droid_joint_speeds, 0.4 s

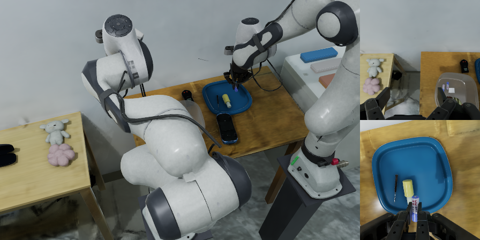R joints 11 4 6 -145 1 148 26, 445 -162 115, 0 2 -100, -17 -99 -2, 13. L joints 5 -65 6 -162 1 126 7, 354 361 413, 50 0 -87, 2 -100 1, 87. Camera -513 416 1164, 61 -19 -77, -30 -95 0

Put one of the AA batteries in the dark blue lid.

[0.00, 0.32, -0.04, 0.02, -0.10, 0.29, 0.03, 1.00, 0.00, 0.00, 0.00, 0.00, 0.00, 0.00, 0.00, 0.00]
